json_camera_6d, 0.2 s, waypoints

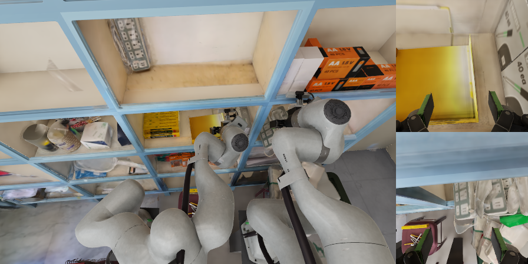R 365 -25 848, 3 7 100, 100 0 -3, 87. L 131 -27 1077, -7 -20 98, 99 -11 5, 85. Camera 984, -1 -53 -85
{"right": {"position": [0.365, -0.025, 0.848], "rotation": [0.001, -0.998, 0.070, 1.000, -0.001, -0.031], "gripper": 0.087}, "left": {"position": [0.131, -0.027, 1.077], "rotation": [-0.098, -0.973, -0.210, 0.992, -0.111, 0.052], "gripper": 0.085}}

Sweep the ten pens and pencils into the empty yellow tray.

{"right": {"position": [0.365, -0.026, 0.848], "rotation": [0.001, -0.998, 0.070, 1.000, -0.001, -0.031], "gripper": 0.088}, "left": {"position": [0.131, -0.037, 1.100], "rotation": [-0.104, -0.968, -0.228, 0.990, -0.123, 0.068], "gripper": 0.086}}
